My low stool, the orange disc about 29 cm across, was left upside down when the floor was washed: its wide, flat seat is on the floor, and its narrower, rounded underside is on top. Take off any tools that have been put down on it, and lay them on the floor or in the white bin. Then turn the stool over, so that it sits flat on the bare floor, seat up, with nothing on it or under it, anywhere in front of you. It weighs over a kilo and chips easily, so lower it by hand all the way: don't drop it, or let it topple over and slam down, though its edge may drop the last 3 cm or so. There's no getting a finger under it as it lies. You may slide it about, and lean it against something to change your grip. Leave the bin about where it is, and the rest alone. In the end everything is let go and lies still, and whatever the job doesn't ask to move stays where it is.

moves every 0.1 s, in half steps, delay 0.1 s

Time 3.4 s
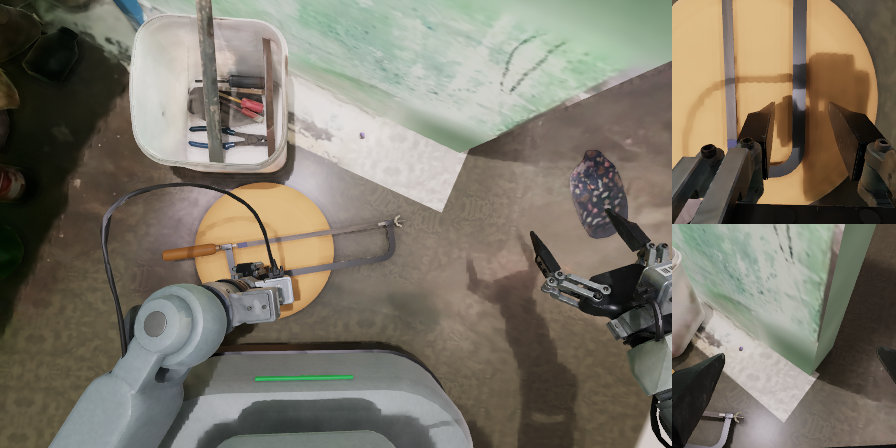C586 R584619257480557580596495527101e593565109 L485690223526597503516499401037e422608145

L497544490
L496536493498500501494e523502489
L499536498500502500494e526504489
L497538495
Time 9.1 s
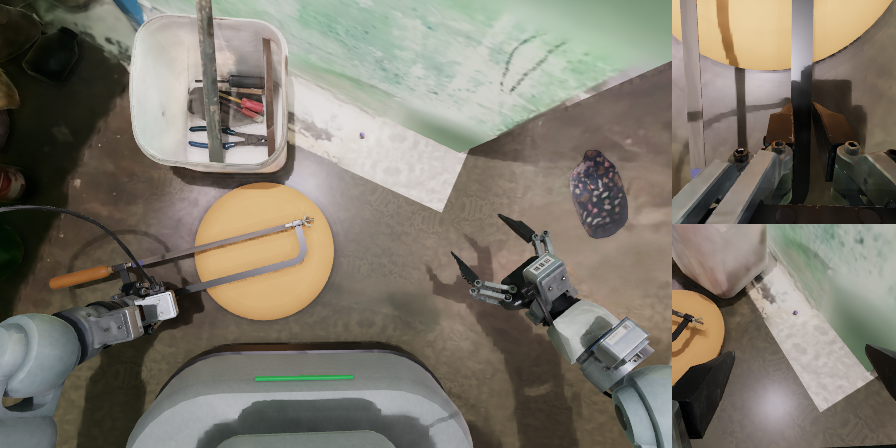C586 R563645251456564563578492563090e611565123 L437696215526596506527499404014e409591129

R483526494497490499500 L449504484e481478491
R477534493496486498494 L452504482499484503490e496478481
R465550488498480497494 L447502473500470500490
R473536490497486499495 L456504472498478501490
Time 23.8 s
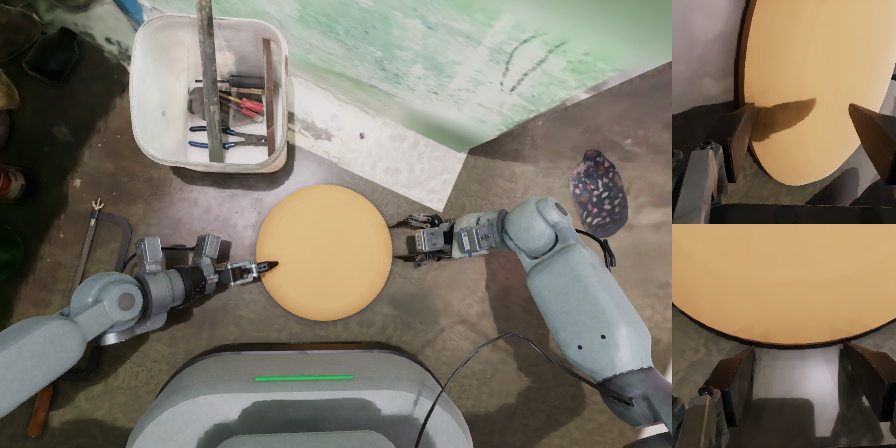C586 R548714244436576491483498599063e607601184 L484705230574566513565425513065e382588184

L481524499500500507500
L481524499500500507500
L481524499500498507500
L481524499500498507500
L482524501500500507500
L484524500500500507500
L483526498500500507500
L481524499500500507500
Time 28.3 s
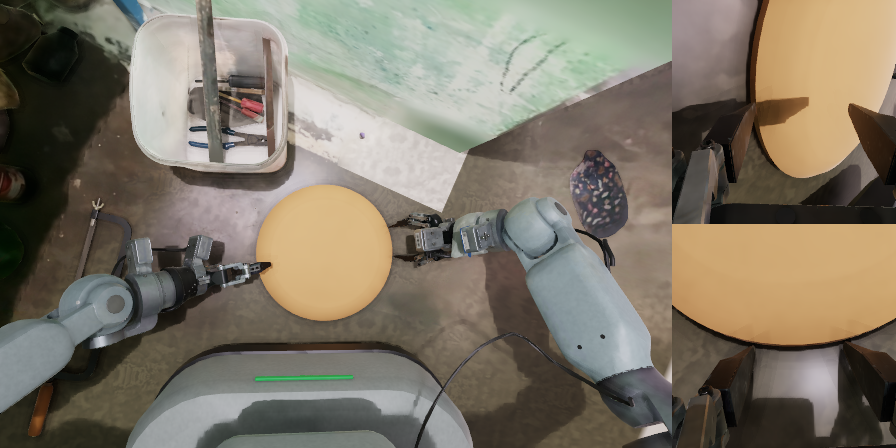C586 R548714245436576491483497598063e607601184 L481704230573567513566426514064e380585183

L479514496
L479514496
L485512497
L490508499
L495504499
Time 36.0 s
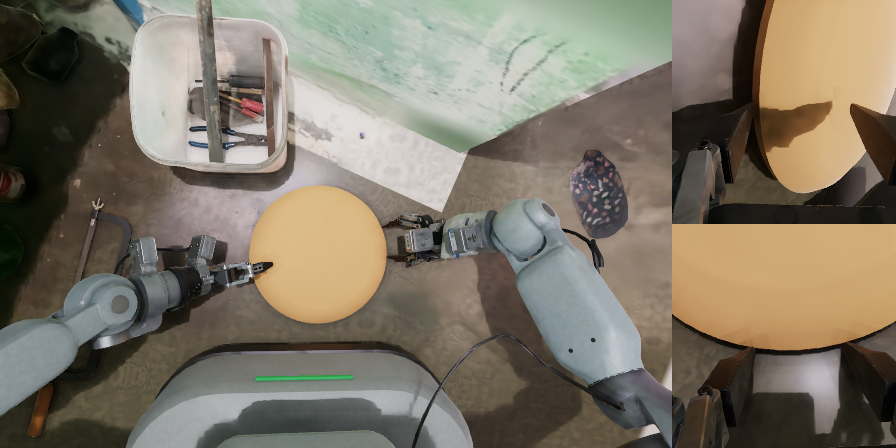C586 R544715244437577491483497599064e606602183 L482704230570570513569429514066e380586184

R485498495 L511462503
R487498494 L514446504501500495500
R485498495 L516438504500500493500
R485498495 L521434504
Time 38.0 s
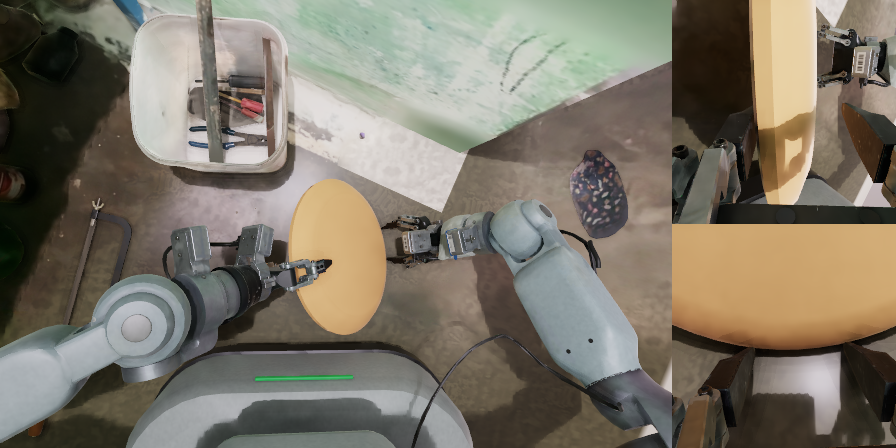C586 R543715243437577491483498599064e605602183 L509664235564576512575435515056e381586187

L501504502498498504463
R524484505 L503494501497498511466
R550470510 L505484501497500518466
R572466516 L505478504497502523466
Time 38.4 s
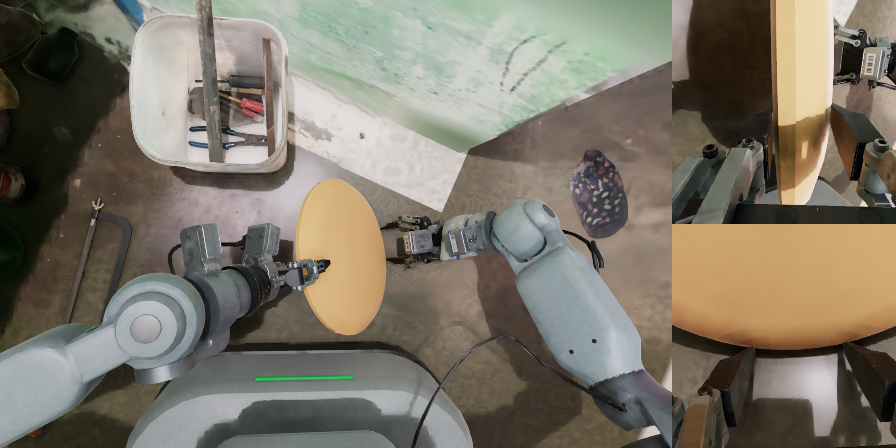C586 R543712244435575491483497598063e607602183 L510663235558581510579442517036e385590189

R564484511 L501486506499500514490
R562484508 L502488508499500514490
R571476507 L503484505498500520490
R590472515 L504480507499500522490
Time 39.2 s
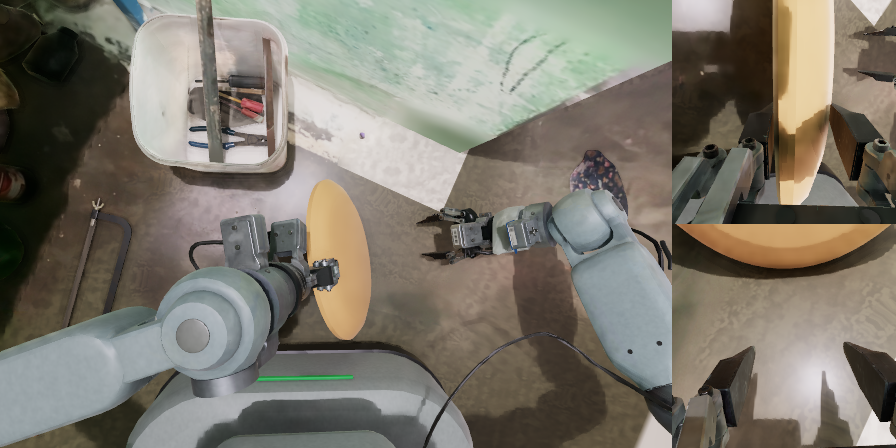C586 R560702247434575490482497598063e615595183 L512657235538592506590462519035e398600200

R565482513 L506486510500500512490e521484571
R556488509 L500490512500500512490
R553486508e524472514 L497492511499500514490
R557486511499502494500e525468515 L502492508500500512490e516468574
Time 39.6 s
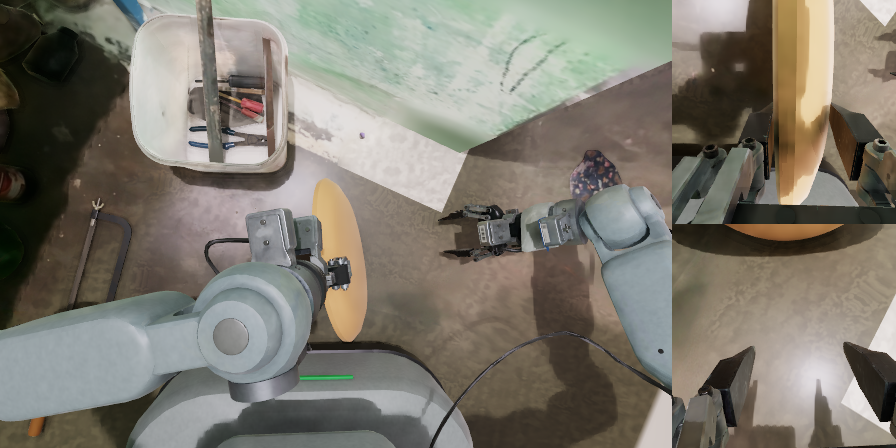C586 R571696249434575491482496598063e619590183 L515653235527596504594472519035e405599214

R550492506499502494500 L500494512501500509490e508458577
R540496502 L495496515502500508490
R539496503 L495498515502498508490
R537496504 L496498509501498506490e508468546
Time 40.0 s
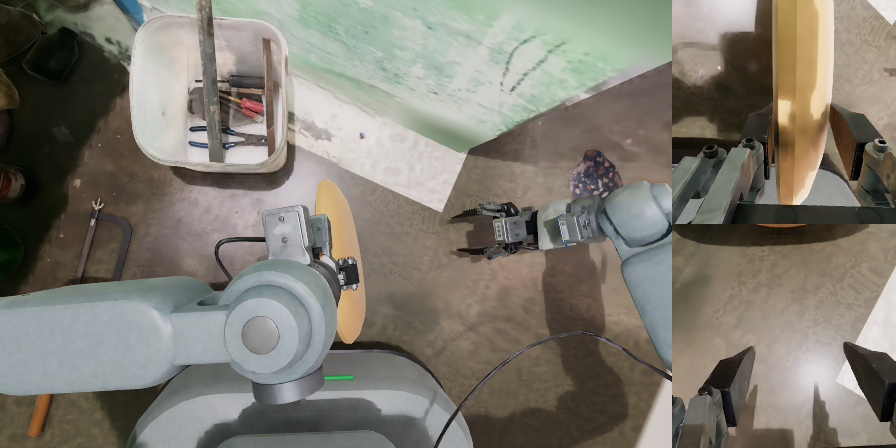C586 R576694250434575491482496598063e622587185 L516651235523597503595477519035e408594225

R534496506e516480511 L496500509501500506490e505464548
R535496505e516478511 L495500515502500508490
R537498504 L495500515501498506490
R533498504 L495498512e505468536
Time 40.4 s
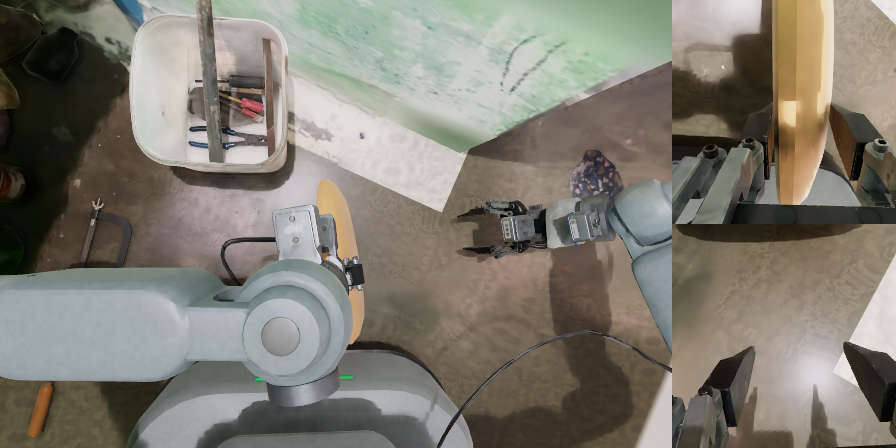C586 R579692251434575491483496598063e624584186 L516651235520598503596480519035e410589233

R529500502 L494500510e501468534
R524502502 L491502517503500505490
R522504501 L491504512
R522502501 L493504511
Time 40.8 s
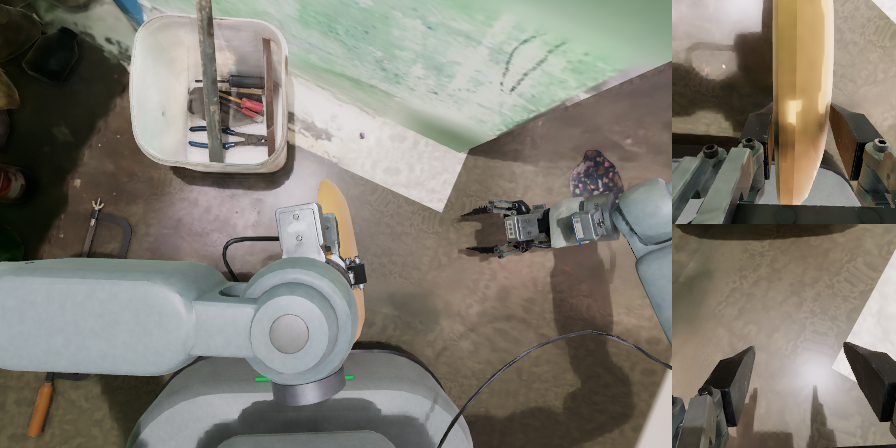C586 R580692251434575491483496598063e624584186 L517650235519598502596481519035e410586237

R522502501 L494502510
R522504501 L493502509
R517502502 L497502506
R510500501 L499500505
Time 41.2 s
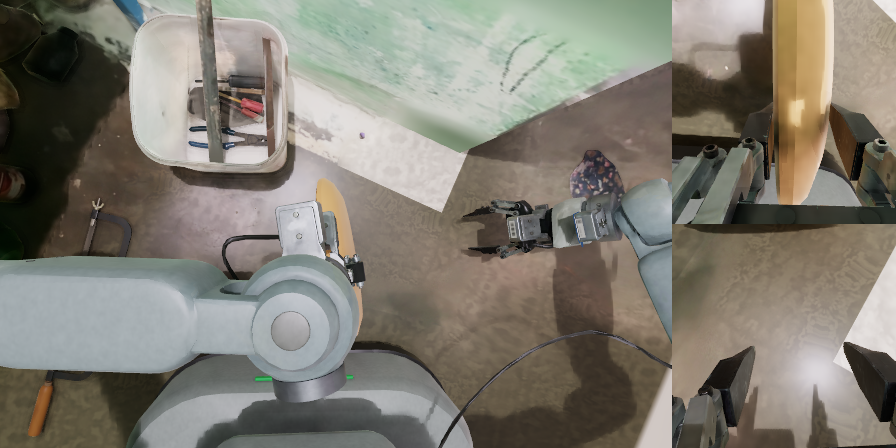C586 R581692251435576491483497598063e624584186 L516651236518598502596482519035e410585237

R505500501
hold
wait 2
L500500500508544502490
L500500500515588503490
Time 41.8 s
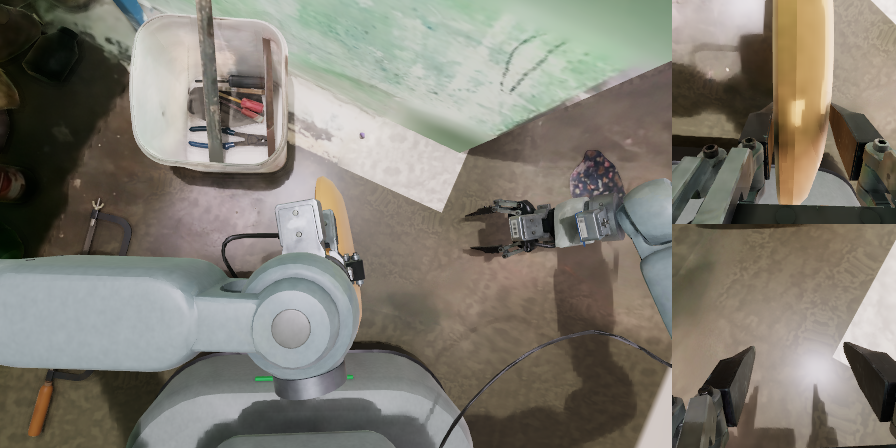C586 R582692251436576491483497599063e624583186 L516651237518598503598482512035e410584238

L499502498518602503490
L495502499518602503490e503420556
L493502500519600505490e508414558
L492500502520602507490
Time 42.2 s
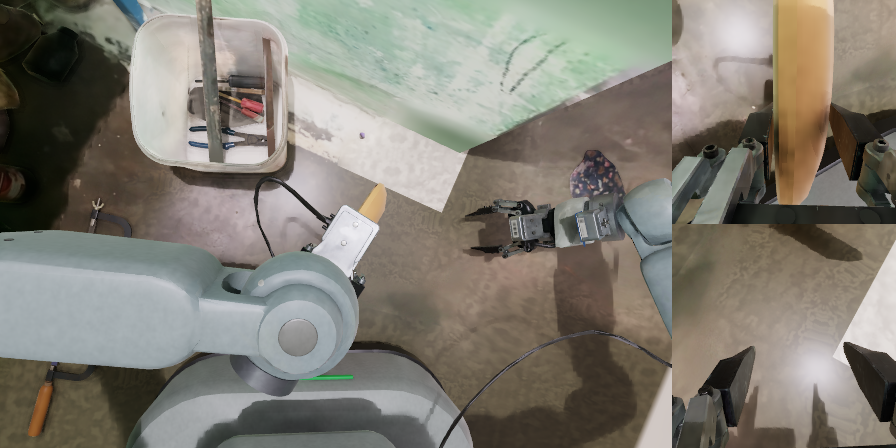C586 R582692251436576491483497599063e624583186 L515651235519598502580486441035e412570247

L493502500519602505490
L492502498517600506490e608248601
L478502510522608510490e627254571
L468506525528610512490e609318529
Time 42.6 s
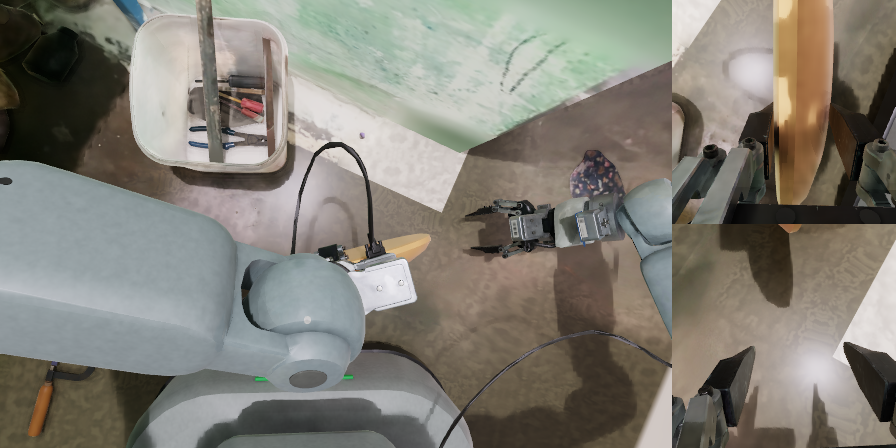C586 R582692251436576491483497599063e624583186 L516651232521598500529494404035e421544261

L473506521525606511490e594370506
L482504513520600507490
L490502511519598505490
L490502515521600504490
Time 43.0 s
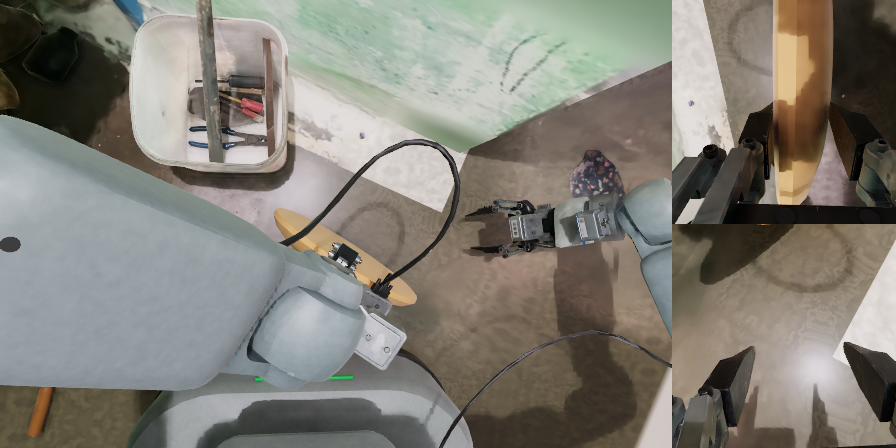C586 R582692251436576491483497599063e624583186 L511651235517598501442511420035e444513265

L489502513521600504490e508488498
L492502510519598505490e488508503
L527510510513554490490
L562518515506510475490
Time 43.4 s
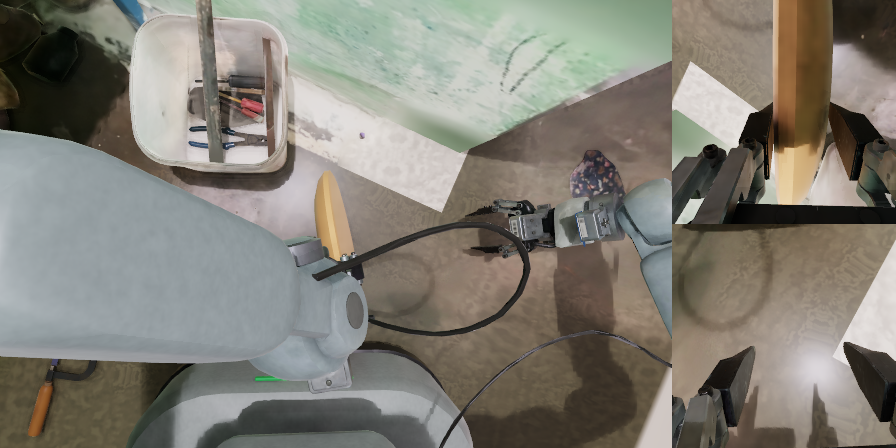C586 R582692251436576491483497599063e624583186 L511652239517598503404517479035e449509264

L573524522504498472490e456584516
L566526526505496476490e451598515
L554520517503494482490
L561518513504498479490
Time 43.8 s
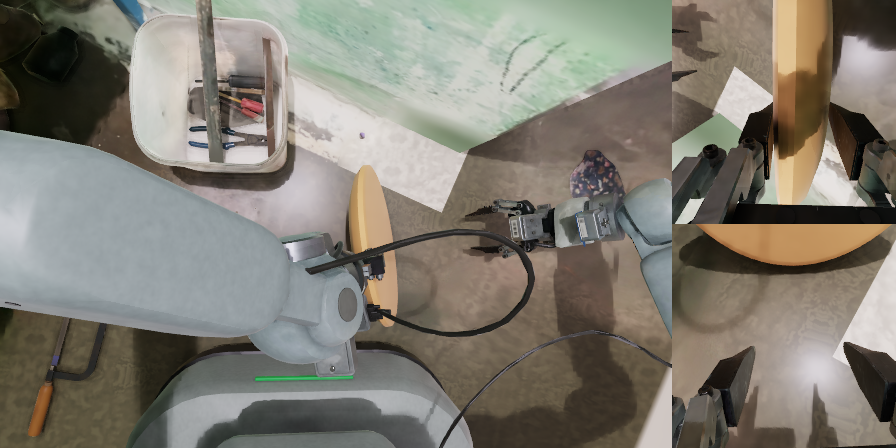C586 R582692251436576491483497599063e624583186 L523657242533594506407533482035e443523266

L568524518505498476490e470586501
L557524522504498479490e461590497
L552530521501496478490
L559536519504498472490
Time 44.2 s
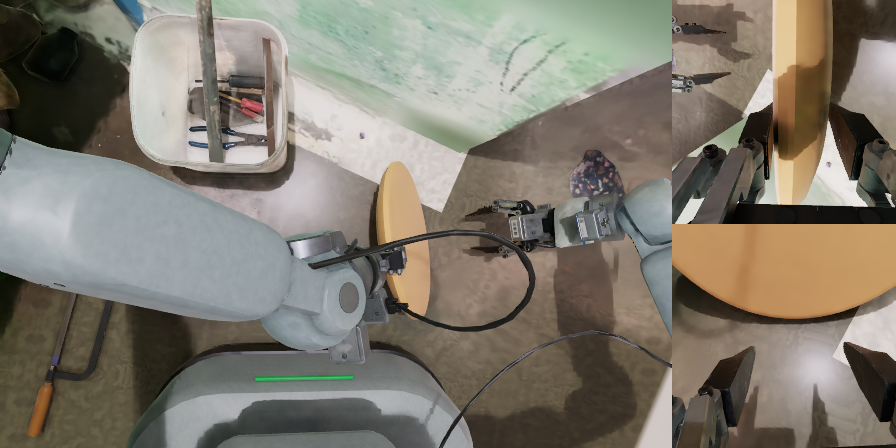C586 R582692251436576491483497599063e624583186 L533661243544589509412545483035e439536266

L543526514504498479490e470578485
L502538508504498479490e437586472
L489552504504498467490
L473558497505498469490
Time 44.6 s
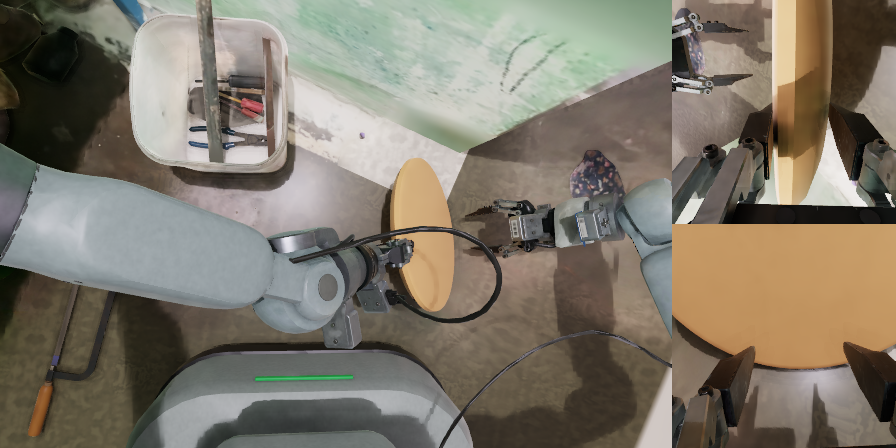C586 R582692251436576491483497599063e624583186 L541669246561579511423562485035e431552262

L453560491504498479490
L465538492502498487490e451544468
L464540493e460538470
L454554492500498496490
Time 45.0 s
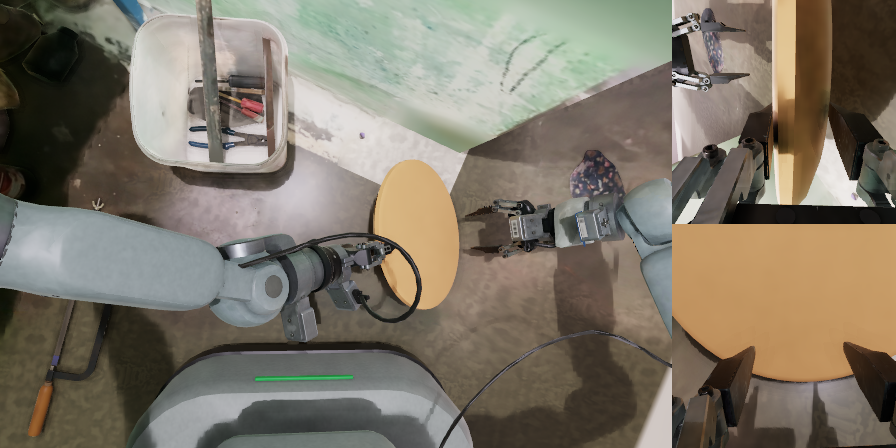C586 R582692251436576491483497599063e624583186 L535677244572568514433573487035e420564256

L451558492
L447568492
L451568492
L456562491
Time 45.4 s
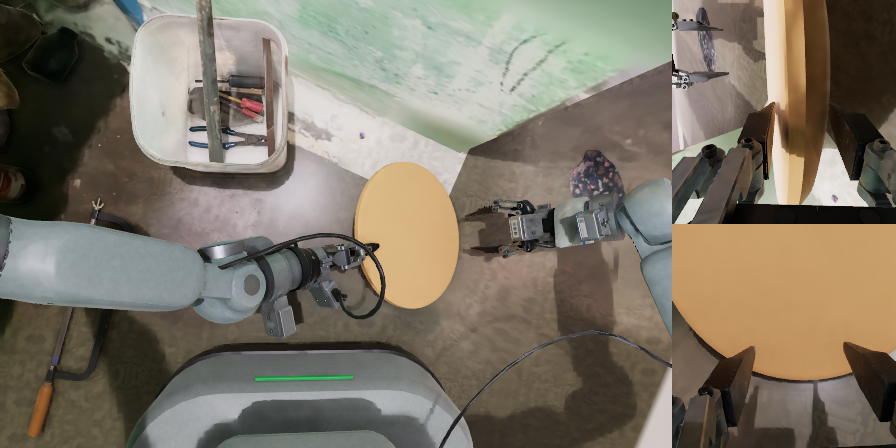C586 R582692251436576491483497599063e624583186 L529686243574566514435575487036e416569251

L458562492
L461564493
L464556493
L471550494
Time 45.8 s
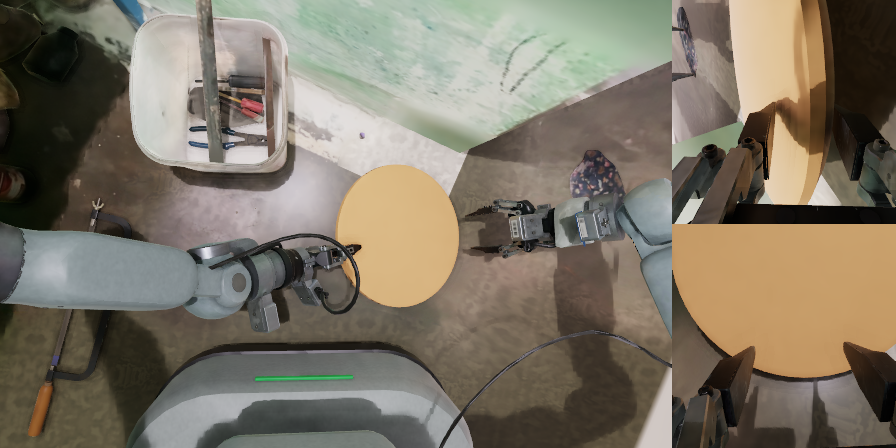C586 R582692251436576491483497599063e624583186 L522697242573567514435575487036e416574248

L475550494
L475550494
L478542494e496524481
L482536497e497520483
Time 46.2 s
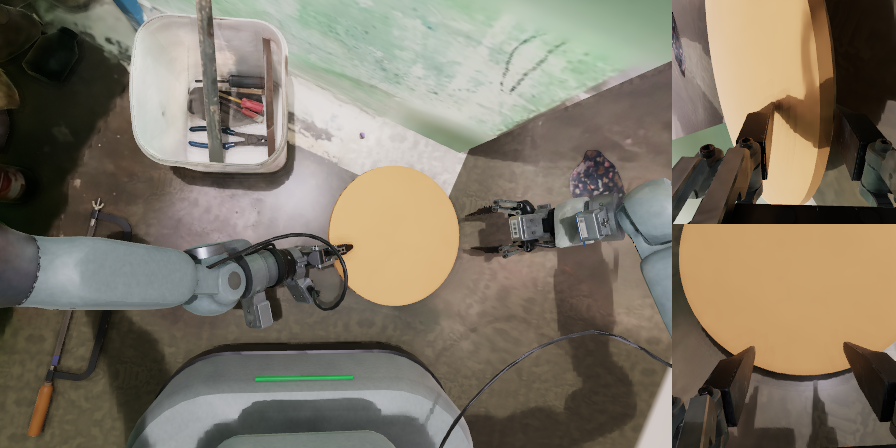C586 R582692251436576491483497599063e624583186 L520704242573566515435575486037e416578246

L485530497
L486526496
L489518497
L491518496
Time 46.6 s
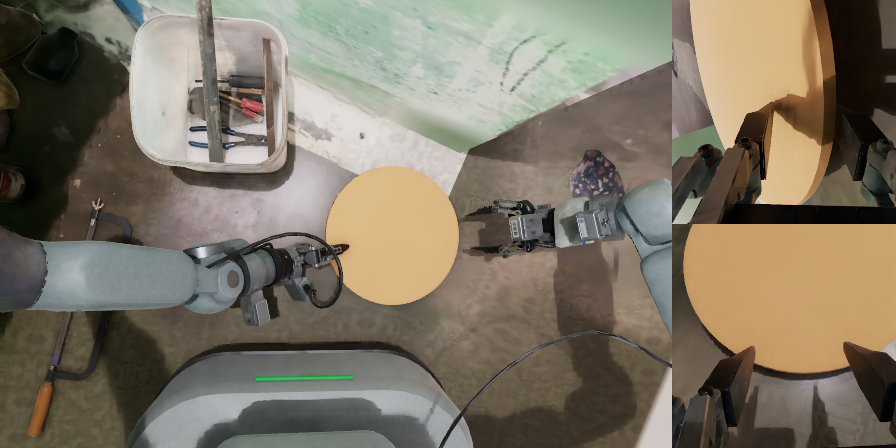C586 R582692251436576491483497599063e624583186 L518708242573567514435574487038e416581244

L489522497
L488522495
L491518496
L491516496
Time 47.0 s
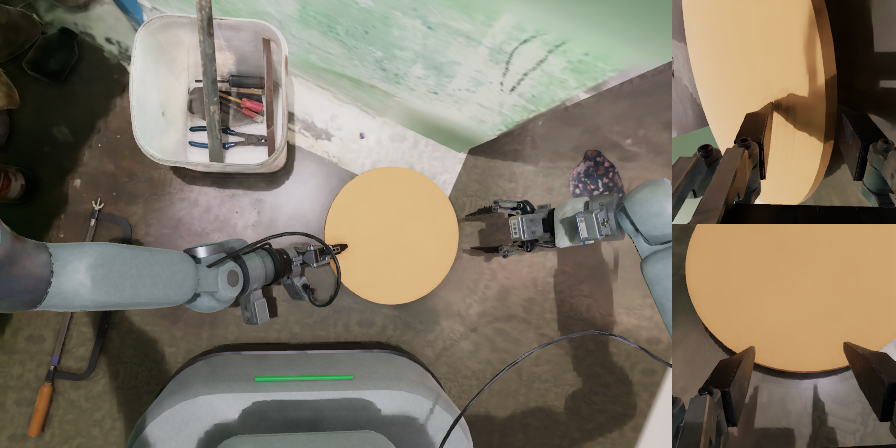C586 R582692251436576491483497599063e624583186 L517710242573567514434574487039e417583243

L493512495
L494510497
L494508497
L494508497
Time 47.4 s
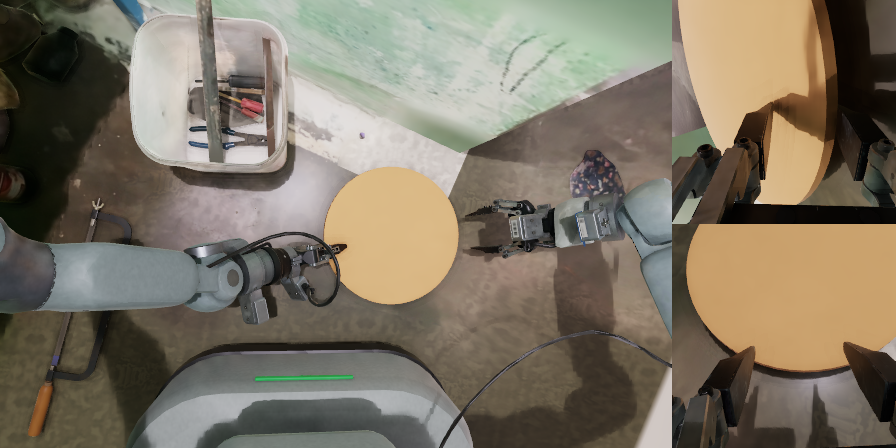C586 R582692251436576491483497599063e624583186 L517711242573567514434574487039e417583243

L494506497
L494506497
L495506496
L495506496
L495504496
L496502498
L496502498
L496502498
L496502498
L496502498
L496502498
L496502498
hold
L497502499500500500514
L498502501500500500506
hold
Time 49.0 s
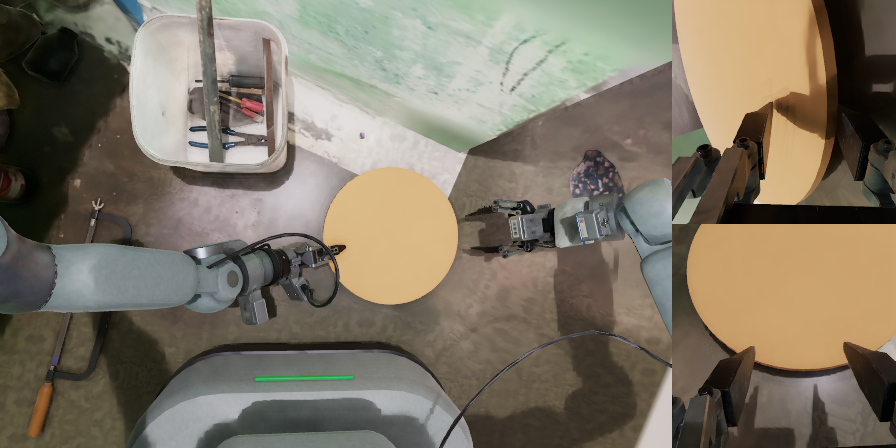C586 R582692251436576491483497599063e624583186 L516713241572568514434574486043e417583242

L509494507
L507494505
L505496504
L498492501
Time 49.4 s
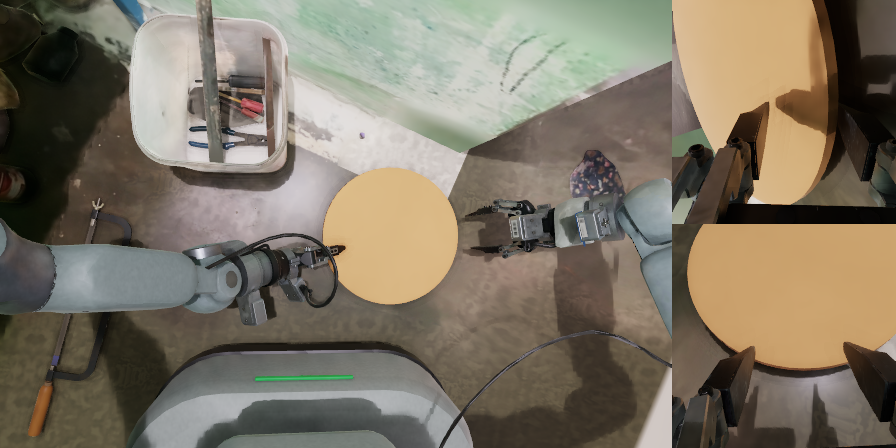C586 R582692251436576491483497599063e624583186 L516712241572568514434574486045e417583242

L493488500
L472474496500500500511
L457458490500502500511
L441440486500500500512
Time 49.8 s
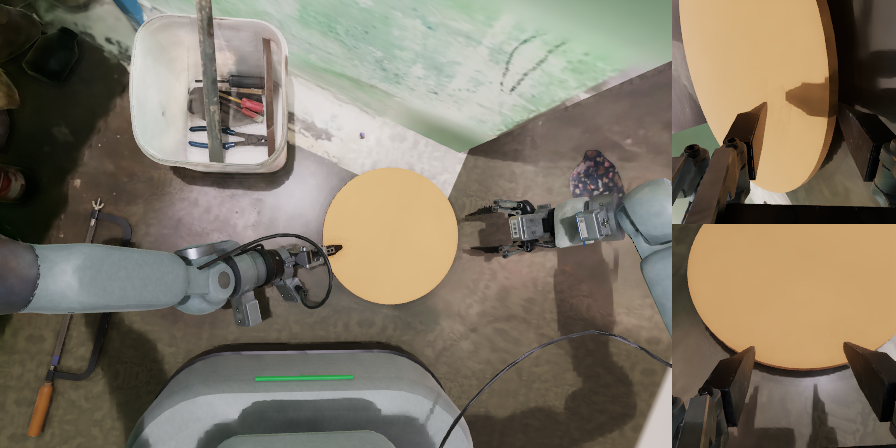C586 R582692251436576491483497599063e624583186 L512709241572567515434574487051e413580243

L435426480499500498507
L444416479
L456410484
L480442489e456456489
